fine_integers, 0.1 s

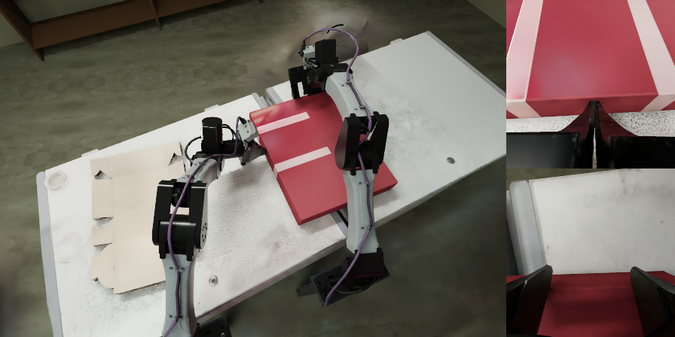R 615 -387 61, 68 -4 -73, -6 -100 0, 87. L 440 -153 47, -10 -98 -19, -100 9 4, 0. Camera 31 49 793, 43 -17 -89, -37 -93 0
61457,-38677,6099,29023,-913,11457,8651,44004,-15310,4690,12964,-13708,10159,0

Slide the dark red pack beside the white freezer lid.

58424,-39550,3607,29602,-1677,9937,8700,41602,-18358,4168,12002,-14156,9875,0
